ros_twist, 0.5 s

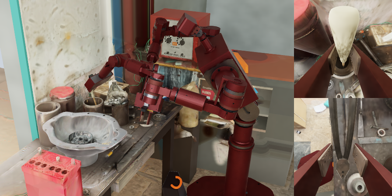R 380 92 92, 20 41 -89, 90 -44 0, 34. L 676 -26 220, 50 -44 -74, -60 -80 7, 21. Camera 295 1782 1090, 4 -89 -45, -100 -4 0

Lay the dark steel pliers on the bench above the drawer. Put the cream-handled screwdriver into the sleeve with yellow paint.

right_twist: {linear: {x: 0.024, y: 0.043, z: -0.031}, angular: {x: 0.00, y: -0.01, z: 0.00}}
right_gripper: {position: 0.000}
left_twist: {linear: {x: -0.001, y: 0.000, z: -0.056}, angular: {x: -0.04, y: 0.04, z: -0.05}}
left_gripper: {position: 0.000}
